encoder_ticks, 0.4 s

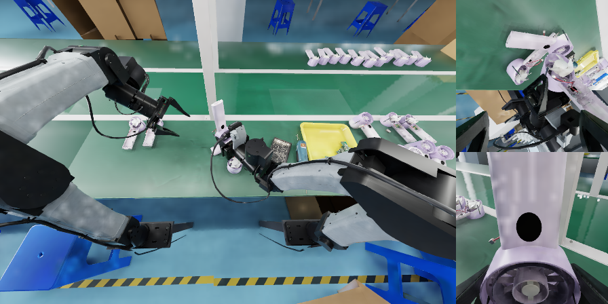R joints 47 106 37 59 12 1, 342 14 125, 80 58 -17, 59 -81 2, 64. L joints -4 107 97 -80 46 -46, 340 166 192, -5 -71 -70, 69 -53 49, 76. Camera 51 12 545, 46 -2 -89, -1 -100 2
2588,3249,2466,2718,2181,2056,64,2001,3266,3147,1139,2570,1520,76

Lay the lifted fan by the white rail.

2492,3276,2476,2846,1895,1845,59,1960,3221,3168,1177,2678,1424,76
